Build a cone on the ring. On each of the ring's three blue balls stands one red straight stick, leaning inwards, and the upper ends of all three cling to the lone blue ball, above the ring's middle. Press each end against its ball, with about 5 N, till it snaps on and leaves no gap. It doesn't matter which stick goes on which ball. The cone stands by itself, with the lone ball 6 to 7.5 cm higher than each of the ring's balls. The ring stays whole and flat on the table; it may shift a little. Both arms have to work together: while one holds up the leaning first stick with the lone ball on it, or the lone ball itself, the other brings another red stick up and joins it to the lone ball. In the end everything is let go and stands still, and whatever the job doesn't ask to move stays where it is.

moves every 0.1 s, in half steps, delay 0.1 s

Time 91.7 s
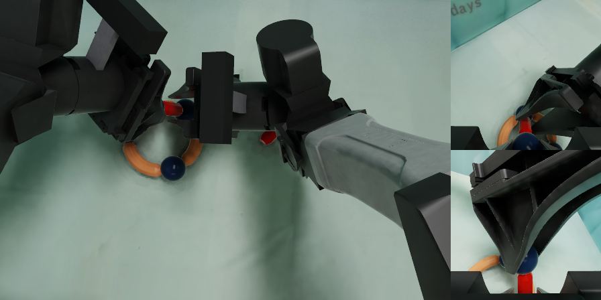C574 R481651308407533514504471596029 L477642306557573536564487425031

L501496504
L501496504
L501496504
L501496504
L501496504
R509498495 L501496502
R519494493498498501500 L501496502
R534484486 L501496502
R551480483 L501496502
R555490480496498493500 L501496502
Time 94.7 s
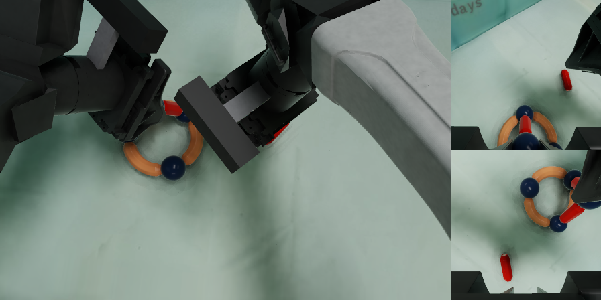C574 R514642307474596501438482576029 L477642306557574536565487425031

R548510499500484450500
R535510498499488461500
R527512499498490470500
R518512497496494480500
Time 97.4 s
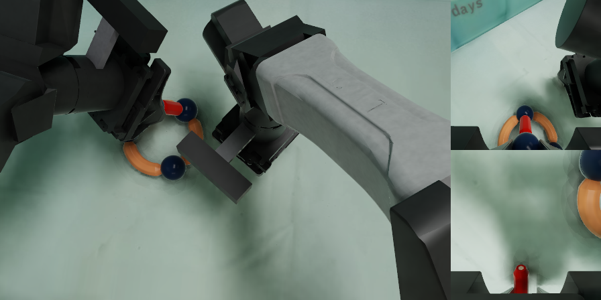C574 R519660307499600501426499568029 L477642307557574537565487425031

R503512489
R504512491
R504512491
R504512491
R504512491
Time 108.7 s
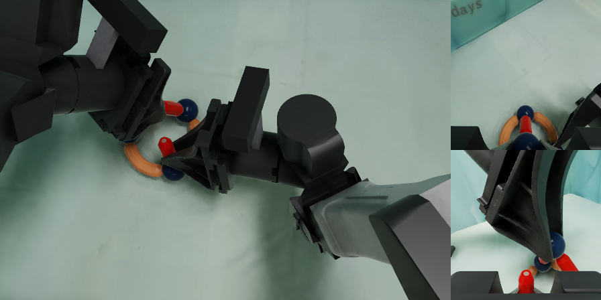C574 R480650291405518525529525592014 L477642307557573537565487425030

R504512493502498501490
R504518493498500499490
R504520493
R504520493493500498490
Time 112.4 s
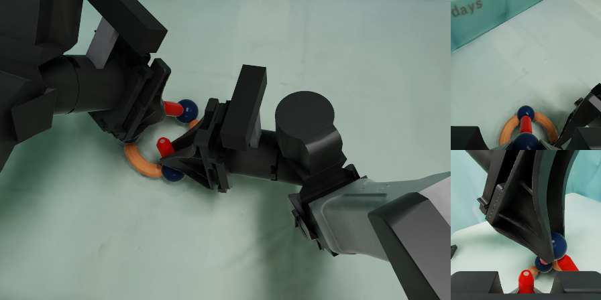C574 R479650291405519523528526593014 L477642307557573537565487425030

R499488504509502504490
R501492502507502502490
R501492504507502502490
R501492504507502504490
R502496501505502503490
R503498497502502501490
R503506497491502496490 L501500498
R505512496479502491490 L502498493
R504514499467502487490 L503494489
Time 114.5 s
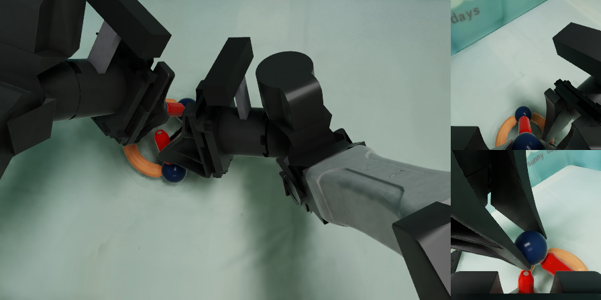C574 R479651293407533517531546583014 L478639305558572538564488424030

R503502503 L498506494
R503502503 L499504496
R503502503 L499502498
R501502504
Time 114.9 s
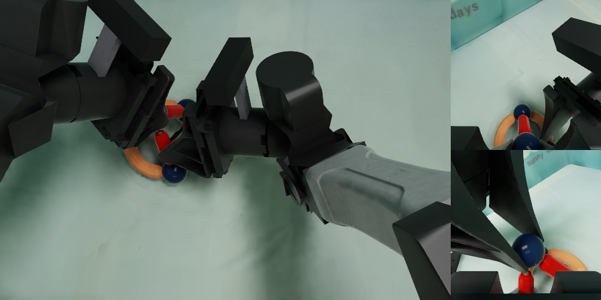C574 R479651293407533517531546583014 L478640304557573537565488425030

hold
hold
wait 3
L502500499
L503502497
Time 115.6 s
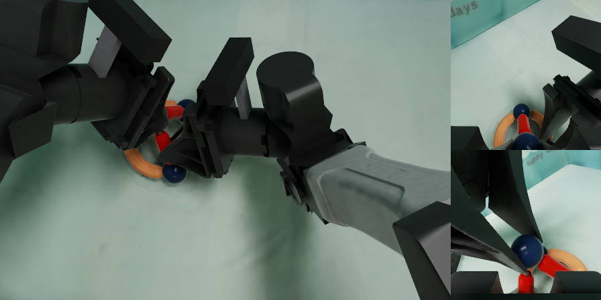C574 R479651293407533517532546583014 L478640304557573537565488425030

L503506497
L503508495
L503508497
L505506496
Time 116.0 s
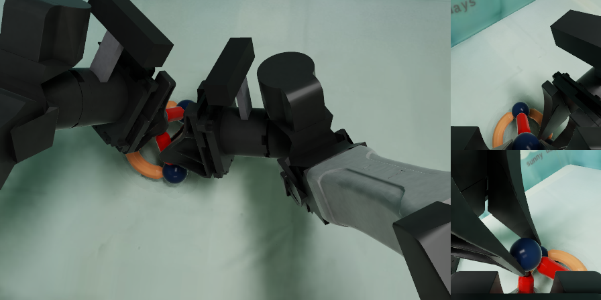C574 R479651293407533517532546583014 L478641303556574537565488425030

L505504496
L503504497
L503504497
L503504497
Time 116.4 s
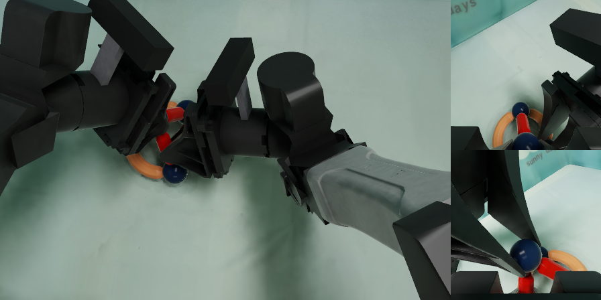C574 R479651293407533517532546583014 L478642303556573538565489425030

L503504497
L503504497
L503504497
L503504497
L503504497
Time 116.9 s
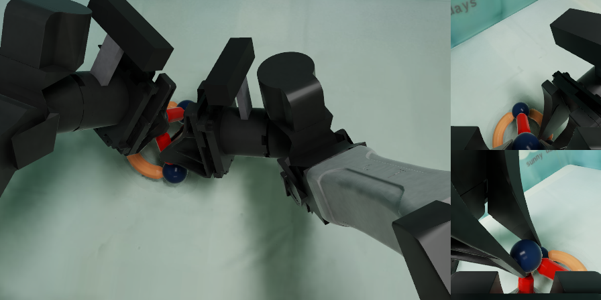C574 R479651293407533517532546583014 L478642303556573538565489425030

L503502495
L503502495
L503502495
L503502495
L501502496
L501502496
L501502496
L501502496
L501502496
L500506494
L499512490502498499490
L498514486
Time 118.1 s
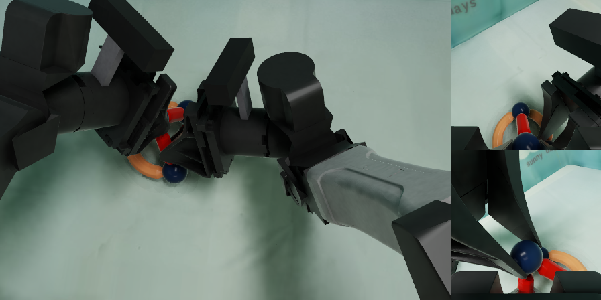C574 R479651293407533518532546583014 L478642303557572539565489425030

L497514482498500501490
L496514485495500504490
L496514485493500504490
L496516485493498504490
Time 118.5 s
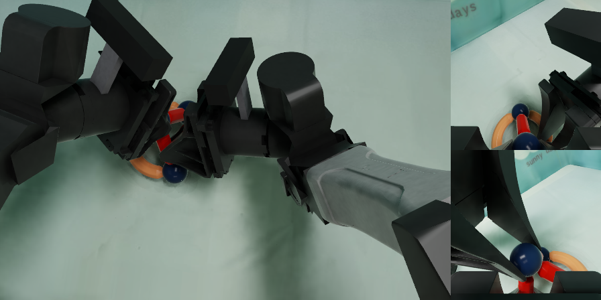C574 R479651293407533518532546583014 L479642302558571541565490424030

L496516485493498504490
L493514490495498504490
L494514487493498504490
L493512490493498504490
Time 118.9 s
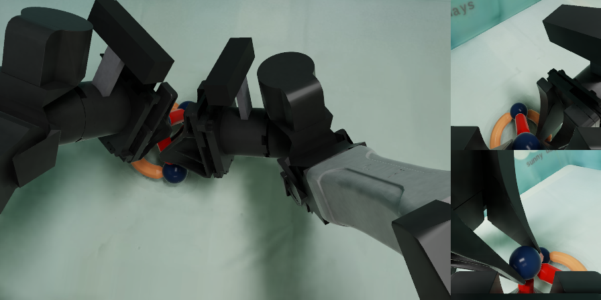C574 R479651293407532517532546583014 L479643302558571540565490424031

L494512493493498504490
L493508498493498504490
L493504504493498504490
L493504504493498504490
L495504504493498504490
L495504504495498504490
L495504504
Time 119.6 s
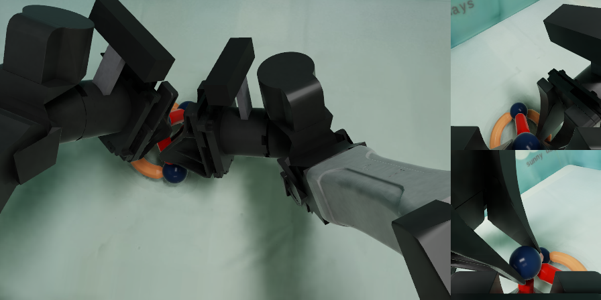C574 R479651293407533518532546583014 L479643302558572540565490425031

L495504504
L495504504
L494504502
L494504502
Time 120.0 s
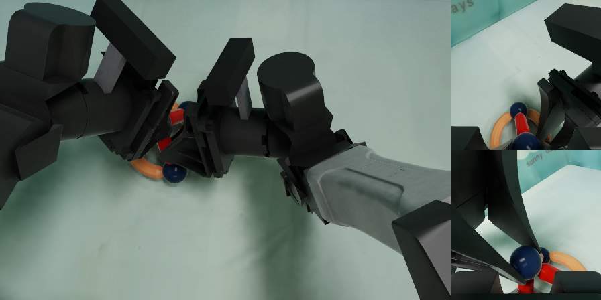C574 R479651293407533518532546583014 L479643302557572539565489425031

L494502502
L494502502
L496502501
L496502501
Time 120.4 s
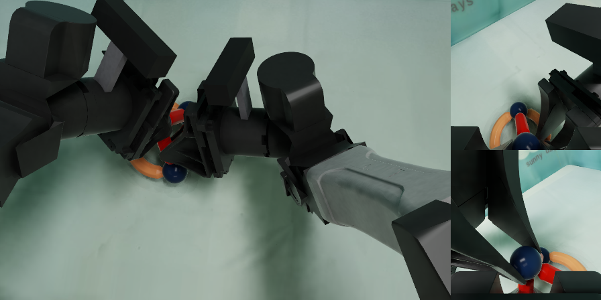C574 R479651293407533518532546583014 L479643302557573538565489425031

L496502501
L496502501
hold
L496502501
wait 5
L500496506
L501490512
L502488514
L501484518
L501484518506500498490
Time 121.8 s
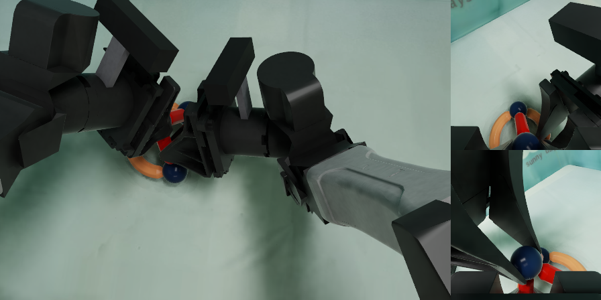C574 R479651293407533518532546583014 L479643302556574536565487425031

L501484518508500498490
L501484518510500497490
L503484518510500497490
L503484518510500497490
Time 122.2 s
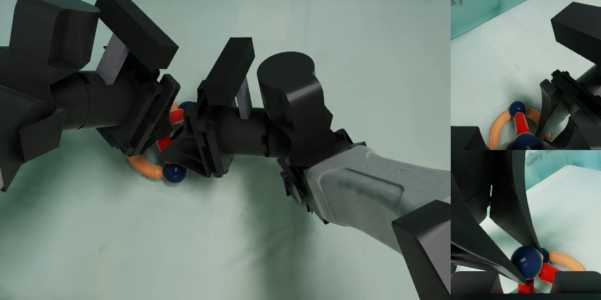C574 R479651293407533518532546583014 L479643302556575535565486425031

L503484518510500497490
R502500499500500500516 L503488512510500497490
R502500499500500500516 L504492507510500497490
R499500498500500500515 L504494505510500497490
R498494501 L504494505510500497490
R496486501 L504494505510500497490
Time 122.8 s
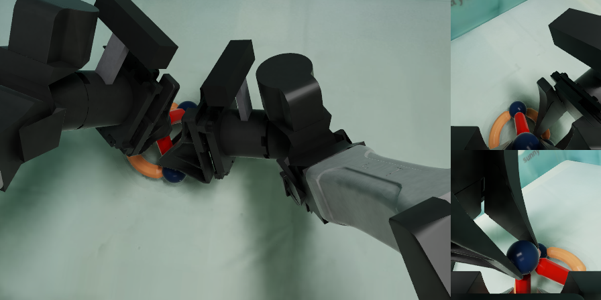C574 R480653293408535518534546582029 L479643302556575535565486425031

R497486503503498503500 L504494505510500497490
R496486501 L504496499508500498490
R496486501 L503498495508500498490
R496486501 L503500495
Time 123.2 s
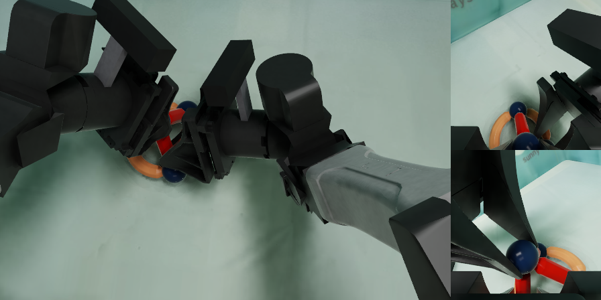C574 R480653293408535518534546582029 L479643302557574537565487425031

R496488501 L503500497
R496488501
R497488503
R497488503 L504500499
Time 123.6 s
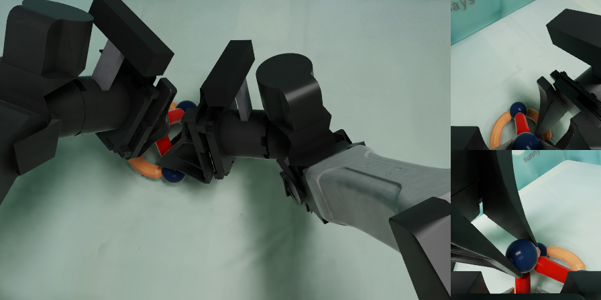C574 R480653293408535517533547582029 L478643302557573538565488425031

R497488503 L504500499
R497490505 L504500499
R499494504 L503500497
R499498502 L503500497
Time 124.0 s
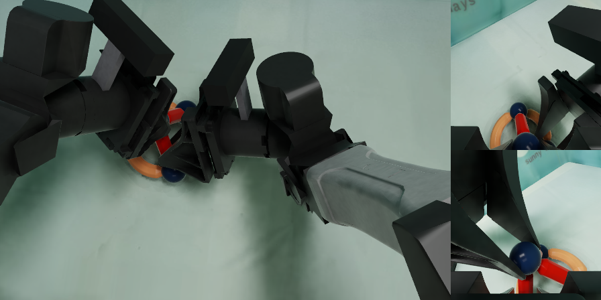C574 R479652293407534517532546583029 L478643302557573539565489425030

L503500497
hold
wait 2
R510498497 L501500498498502499520
R519496493500498500500 L501500498498502499520
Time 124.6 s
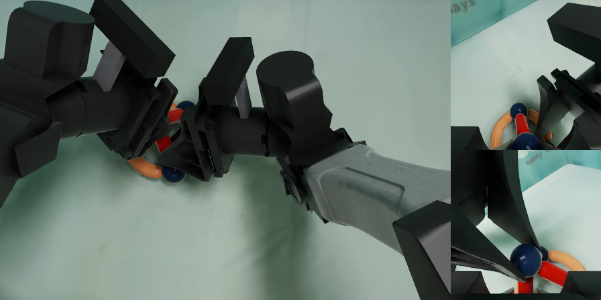C574 R479651293407533518532546583029 L478643302557573539565489425031

R540486487498496499500 L501500498498502499519
R561484480495496497500
R573482473491496496500 L498496494
R577484463488496495500 L493494491496500501500
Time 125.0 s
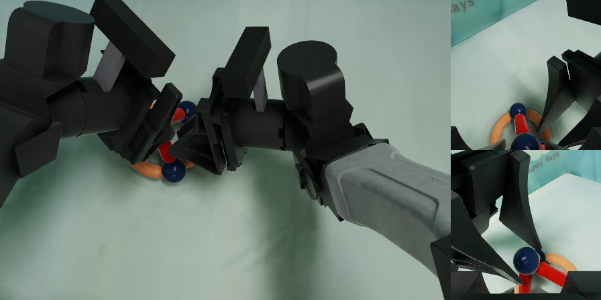C574 R486644295407530520532542585029 L479643302557573538565489425050

R570488455484494494500 L481476485
R568488454484494494500 L469456480
R551494460484496494500 L460430476
R538496472486498496500 L457412475502502501500
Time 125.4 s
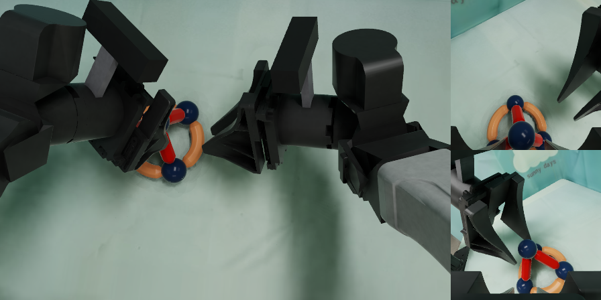C574 R495639293407531520532542585029 L476641299556574537566487426050

R520500482489498497500 L459410474
R511506487489500499500 L461418472501504502500
R505508488491500498500 L468442476501502502500
R504508491491500498500 L476460482
